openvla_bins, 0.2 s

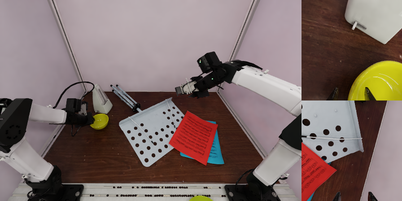R 201 -39 670, -33 29 90, -25 -94 21, 34. L -374 126 808, 7 20 98, 95 -31 -1, 34. Camera 649, 1 -78 -63

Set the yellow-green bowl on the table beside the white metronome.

128 128 128 128 128 128 91 125 117 112 127 128 128 91
